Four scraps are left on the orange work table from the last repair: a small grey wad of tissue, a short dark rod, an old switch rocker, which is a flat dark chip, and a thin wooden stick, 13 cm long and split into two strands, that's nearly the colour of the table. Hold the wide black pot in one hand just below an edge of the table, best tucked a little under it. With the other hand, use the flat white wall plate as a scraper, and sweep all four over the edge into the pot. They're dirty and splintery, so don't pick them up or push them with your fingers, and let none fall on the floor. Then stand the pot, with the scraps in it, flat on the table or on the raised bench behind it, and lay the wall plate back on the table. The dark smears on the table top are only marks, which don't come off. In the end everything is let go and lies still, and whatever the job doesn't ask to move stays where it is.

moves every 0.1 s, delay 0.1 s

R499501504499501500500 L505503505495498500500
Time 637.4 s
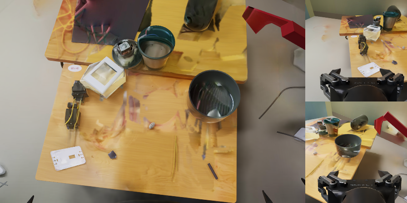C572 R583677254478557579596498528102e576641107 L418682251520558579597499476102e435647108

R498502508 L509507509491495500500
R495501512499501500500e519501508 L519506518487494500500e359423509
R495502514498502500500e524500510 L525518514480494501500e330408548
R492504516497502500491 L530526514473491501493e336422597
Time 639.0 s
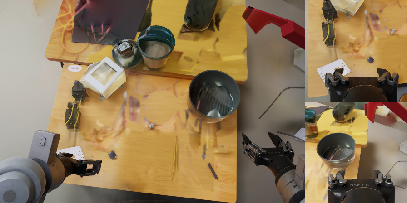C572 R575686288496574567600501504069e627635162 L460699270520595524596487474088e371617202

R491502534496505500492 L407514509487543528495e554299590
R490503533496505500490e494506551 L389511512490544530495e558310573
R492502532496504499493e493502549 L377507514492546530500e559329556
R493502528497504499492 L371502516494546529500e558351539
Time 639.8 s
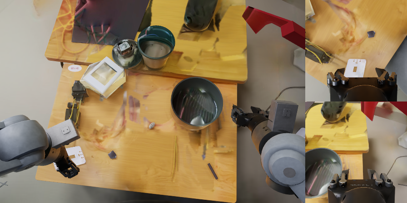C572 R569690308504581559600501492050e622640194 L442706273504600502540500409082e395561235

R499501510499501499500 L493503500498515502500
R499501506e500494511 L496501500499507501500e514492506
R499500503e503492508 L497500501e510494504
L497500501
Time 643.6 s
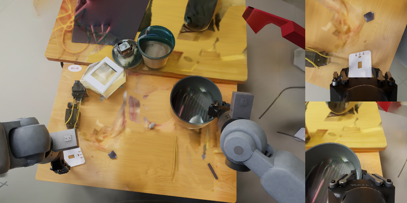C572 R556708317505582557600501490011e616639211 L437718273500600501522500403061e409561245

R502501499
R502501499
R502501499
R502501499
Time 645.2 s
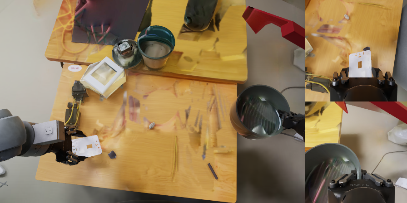C572 R606701307500583556600505492010e637609186 L456704280537593507514502401061e397559235

R539523497 L528497514505503483490
R522539498 L529497514504503483490
R501551498 L527497515504503484490
R495552499 L527497515504504484490
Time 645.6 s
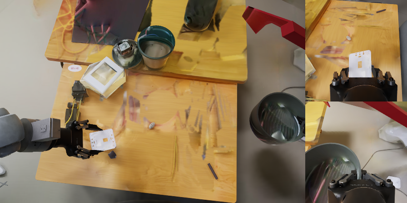C572 R622713304501583556600504491010e638608184 L468703284559580509509505401061e391569235

R493551501 L527498514504504484490
R493551501 L526498515504503484490e496535505
R486546502e486537506 L527498515504503484490e497538504
R480541503e485537504 L527497516504503483490
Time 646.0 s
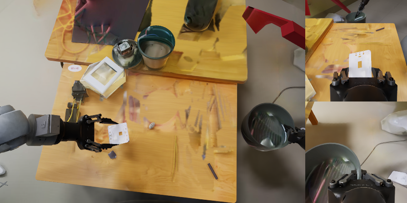C572 R622735302501583556600504492010e634619188 L480701289577563509505508400061e390581237

R468522507502500503491 L527498515504503484490
R462506509502500502491 L526499514504503485490
R457494512503499502491 L522500512504502488490e501541500
R453491513503499503491 L517501511503502490490e498540495
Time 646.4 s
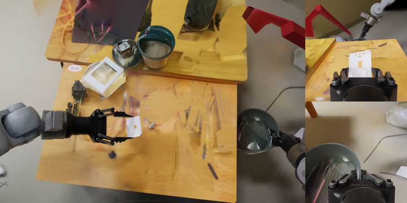C572 R613745302502583555600503491010e630629189 L491699293589544507502513401061e393594240

R459491512503499503491 L512497510502500491490
R465491511502499503491 L510498509502500493490
R478491511502500502491 L506500504501501497490
R486491510502500502491e497506499 L502501503e498510496
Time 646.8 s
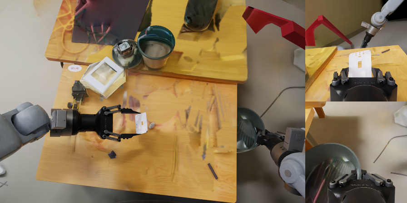C572 R602745303502583556600504491010e628632191 L496699296594534507502515401061e393605240

R491491509502499502491e498504498 L500499503e495507494
R492492508502499502491 L500498503
R491493507502500502491
R491493507502500502491
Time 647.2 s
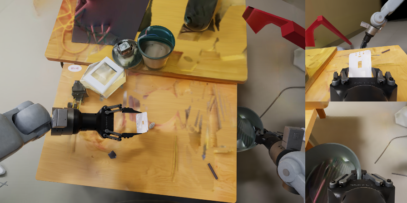C572 R601744304501583556600504492010e627633190 L496699296594534506501516401061e392607239

R493494507
R497496504
R499498503
R499498502
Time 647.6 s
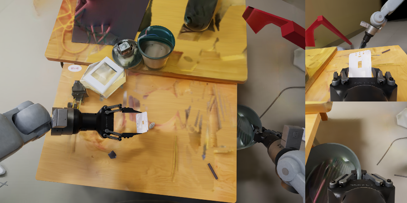C572 R599743305500582557600505492010e627634190 L496699297594534506501516401061e392607239

hold
hold
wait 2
L502507500
L505513500
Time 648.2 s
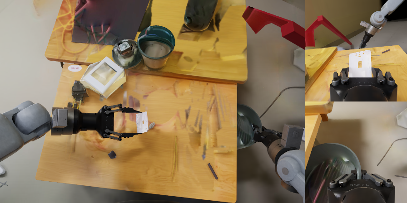C572 R599743305500582557600506492010e627634191 L496699297594534507501516401061e393608239

L509519500e504523497
L509520501e503528494
L512513503
L515508503
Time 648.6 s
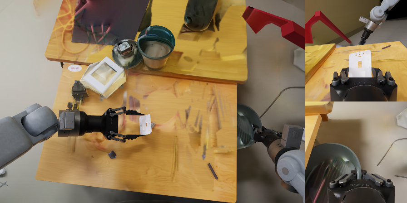C572 R599743305500582557600506492010e627634191 L499706297594534506501516401061e395615238

L525502503
L531502502e508517499
L538501501e509520499
L541500501
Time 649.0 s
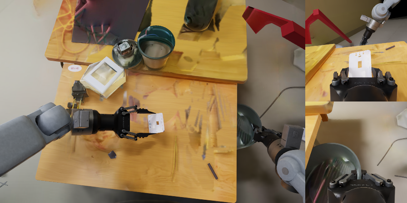C572 R599743305500582557600506492010e627634191 L509707298593535507501516401061e399619240

L543499501
L542499502
L541499503e519516505
L541499503e519518503
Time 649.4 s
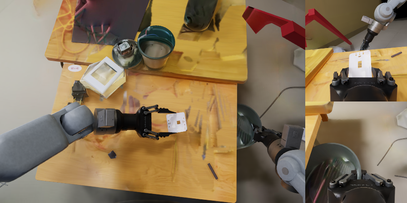C572 R599743305500582557600506492010e627634191 L525708299594535507501516401061e406624243

L541499504
L542499504
L541499504
L541499504
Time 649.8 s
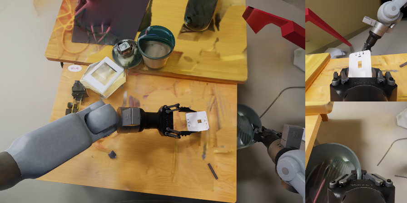C572 R599743305500582557600506492010e627634191 L541708300594534507501516401061e415630245

L540499504e527514504
L540500504e528516502
L540499505
L541499504
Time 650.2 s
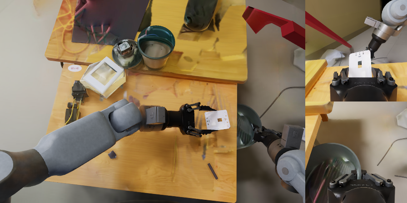C572 R599743305500582557600506492010e627634191 L557708301594534506501516401061e426634247

L537500505500498500490
L533500505500496500490
L529500503500496500490e519513496
L527499502500496499490e518514494
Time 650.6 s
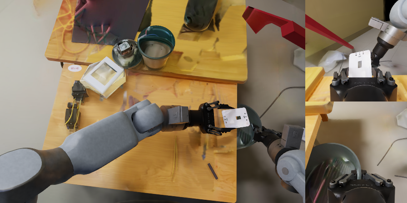C572 R599743305500582557600506492010e627634191 L571708303593535510504516401061e437637248

L525499503499495499490
L524500502499495500490
L512487499
L499475496
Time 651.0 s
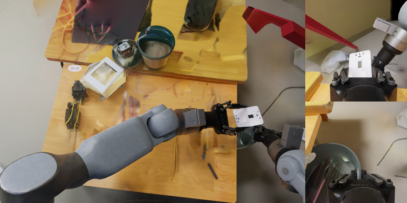C572 R599743305500582557600506492010e627634191 L581708304593535515511515402061e441640247

L480475480
L470481460e445504484
R499500489 L464493442e440510474
R498500478 L465493439
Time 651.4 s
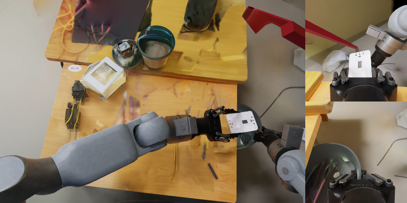C572 R599742305500582557600506492010e627633190 L570701295592536517512516402061e427639244

R496503465 L464494439
R495504459 L463497439500501499490
R494504456 L465498441e455502464
R494504456 L467498443e459503461
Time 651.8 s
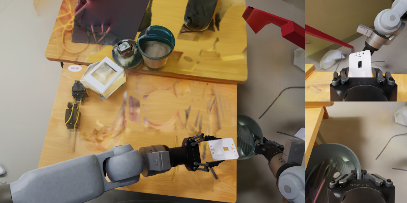C572 R598742294501581558599505491010e631628184 L554701274592535517512517402061e406639233

R494504456 L476496459
R494504456e507486479 L484495472499499499490
R495504461e505489482 L494496485
R495503469 L499499491
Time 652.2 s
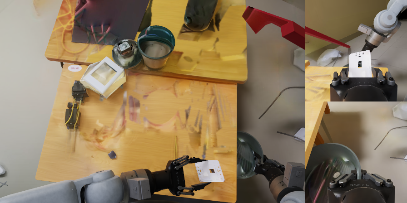C572 R596742278500582558600505492010e634623178 L544700261592534518513516402061e395639223

R498501483 L502499497
R499501492 L501499498
R500501497
R500502498
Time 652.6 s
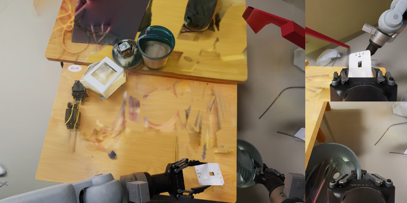C572 R595742273500582557600506492010e635620175 L544700260592534517513515402061e394639222

R499502498
R499502498
R499502498
hold
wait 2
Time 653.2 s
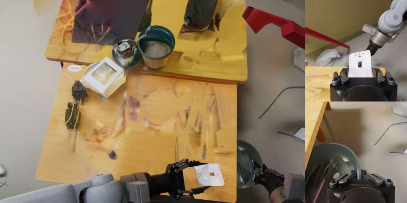C572 R595742272500582557600506492010e635620175 L544700259592534517513515402061e395640222

hold
L505509501500502495490
L510518502501503490490
L513526505500502493490
L515524506499502496490
L524511507500501497490
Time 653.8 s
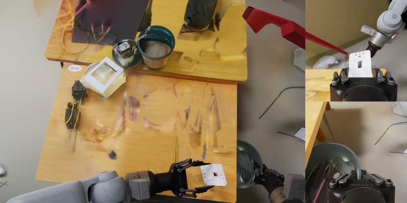C572 R595743272500582557600506492010e635621175 L549705260596524514510515402061e400645223

L527507509e524517503
L533502508e526517503
L534501509
L532501509
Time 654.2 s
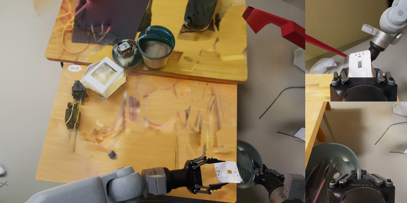C572 R595743272500582557600506492010e635621175 L561707262597522513510515402061e410651225

L529501509
L525501509
L523500508e521510501
L521501508e520510499
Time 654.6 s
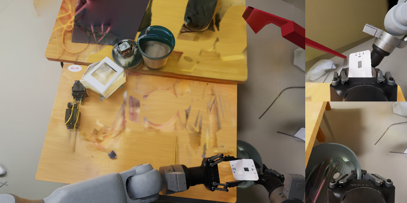C572 R595743272500582557600506492010e635621175 L573707264597522513510515402061e420655228

L521501507
L508491504
L496480502
L472479504500501500490
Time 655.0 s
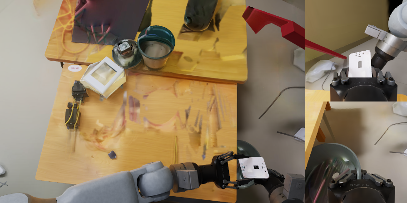C572 R595743272500582557600506492010e635621175 L578705265596523513510515402061e424656228

L456483504
R501500508 L441494507500502500490e455489482
R502500516 L441495504500504499490e458490478
R501498515 L438498506500502500490
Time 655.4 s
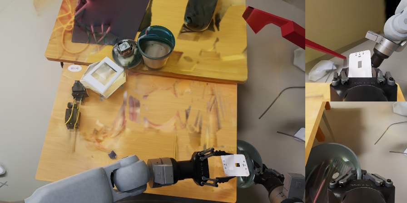C572 R595743273500582557600505492010e635621175 L560700266597523509506515401061e410651225

R501496509 L438499507500502500490
R500498502 L439499505500503500490
L438500507501503500490e470486478
L436501508e473488476
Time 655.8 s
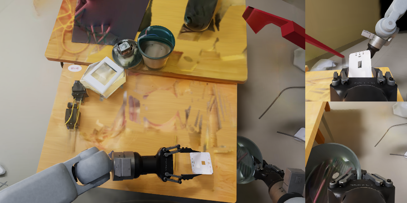C572 R596743276500582557600505492010e634622176 L536700268597522504501514401061e395644218

L436501509500501500490
L437502508500502501490
L437502509500502501490
L436501509500502501490e486492482
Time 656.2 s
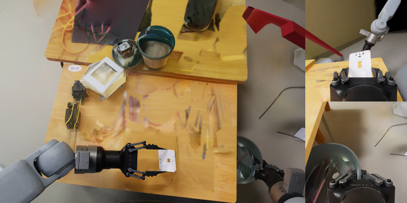C572 R596743276500582557600505492010e634622176 L511700269598522500497515401061e385638211

L435502509500502501490e489497482
L435501510500501500490
L435502509500501500490
L440503508500501501490
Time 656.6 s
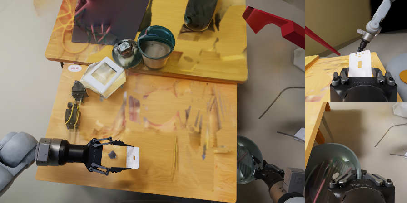C572 R596743276500582557600506492010e634622176 L487700271598521495492514401061e380636205

L445503509501501501490e500503494
L459502508e502507495
L470501508500500500490
L485500503
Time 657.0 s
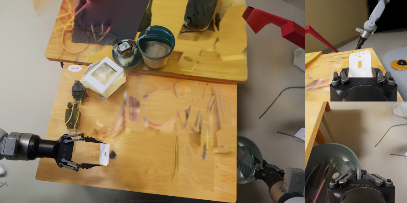C572 R596742276500582557600506492010e634622176 L468700273597522493489515402061e379635204

L494500504
hold
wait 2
L504508501
L509518501
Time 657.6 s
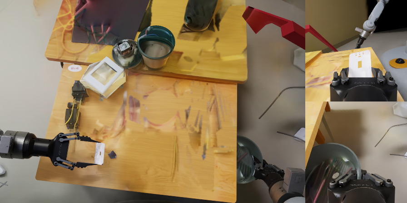C572 R596742276500582557600506492010e634622176 L466701274597522492489515402061e380636204

L515520499
L517517498
L524508499
L530503498e507512495
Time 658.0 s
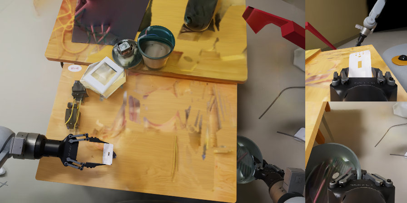C572 R596742276500582557600506492010e634622176 L472707275597522493490515402061e384640206

L536501496e508515494
L540500497
L541499498
L541499497
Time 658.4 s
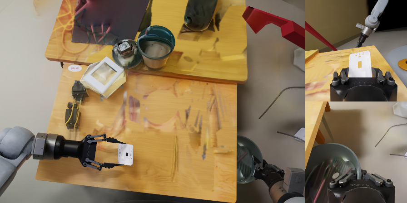C572 R596742276500582557600506492010e634622176 L486708274597523493490515402061e387645205

L541500496e513516498
L541500496e515518497
L541498498
L540498499
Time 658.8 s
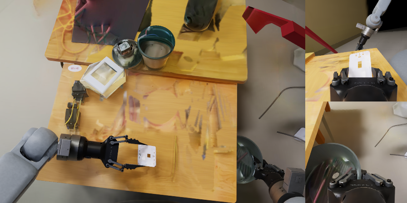C572 R596742276500582557600506492010e634622176 L502708274597523493489515402061e393650206

L540499498
L541500497
L540499497e519515502
L540499498e521516501
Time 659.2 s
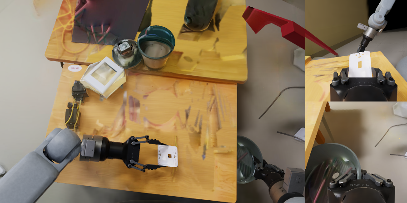C572 R596742276500582557600506492010e634622176 L517708273597523493489515402061e399654209

L540498499
L540499499
L540500498
L540500498
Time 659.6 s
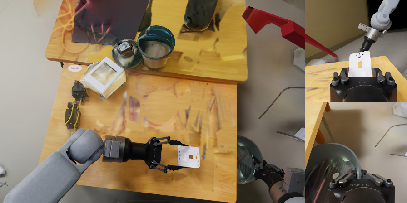C572 R596742276500582557600506492010e634622176 L533708273597522493489515402061e408660210

L539501499
L539501499e526512503
L532501499e523510501
L525500500
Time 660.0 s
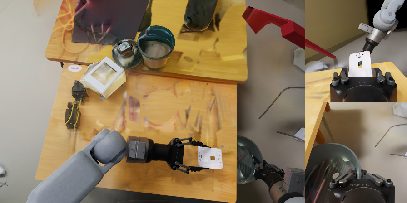C572 R596742276500582557600506492010e634622176 L549708272597522492489515402061e417663213

L511502501
L503502500
L499502500
L499502500
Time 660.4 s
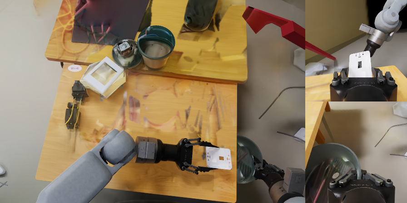C572 R596742276500582557600506492010e634622176 L554707272597522492489515402061e421665213

L499502500
L499502500
L499502500
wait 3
R500500503 L495501497499500497490
R500500506 L490500494499502495490
R501500511 L492502496499502496490
R502500513 L498501501
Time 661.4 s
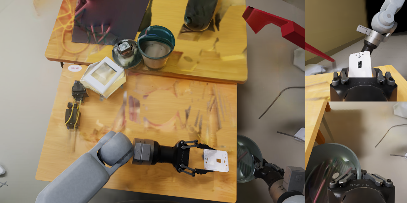C572 R596742277500582557600506492010e634623177 L551708270598518491488514402061e421665213

R502500511 L507501503500498500490
R501500508 L512500503
R501501504 L517499501
R500501502 L520499501
